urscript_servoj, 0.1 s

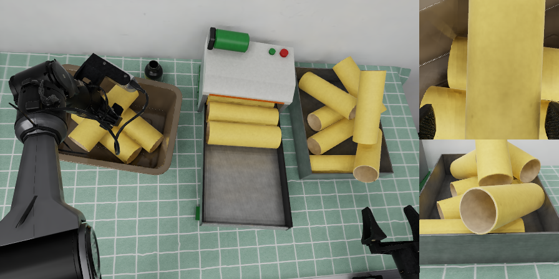R joints -8 -1 3 19 19 -21, 178 -296 145, 96 -4 -28, -3 -100 2, 100. L joints 10 112 -87 -20 57 55, 443 317 111, 28 -19 -94, -57 -82 0, 74. Camera 156 206 733, 31 -19 -93, -7 -98 17
servoj([-0.1412, -0.0127, 0.0515, 0.3298, 0.3365, -0.3611]) # right
rq_move(0) # right
servoj([0.1822, 1.9527, -1.5154, -0.3482, 0.9910, 0.9522]) # left
rq_move(66) # left

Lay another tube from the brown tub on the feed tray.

servoj([0.1649, 1.9833, -1.4843, -0.3755, 0.9413, 0.9824]) # left
